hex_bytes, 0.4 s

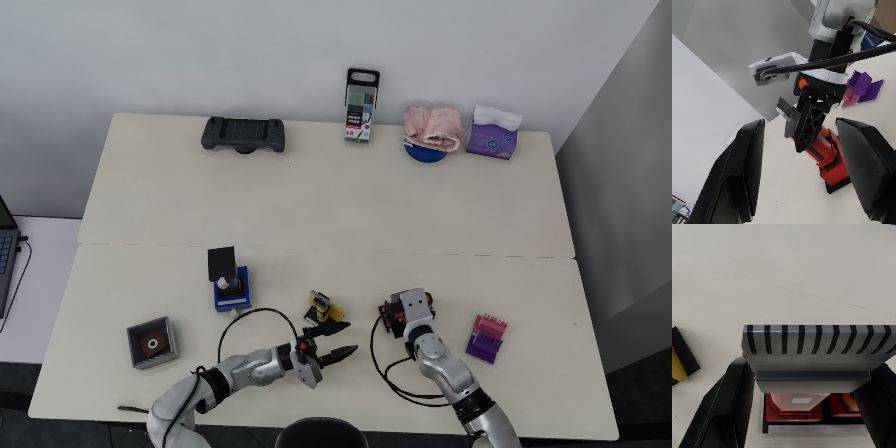R 148 1001 354, -25 50 83, 96 -1 30, 53. L 36 939 259, 95 -12 27, 28 69 -67, 43. Camera 1099, 1 88 47, 100 -1 0

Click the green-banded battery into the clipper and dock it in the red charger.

80C80D64A7FC8018015A0800800800800800800775
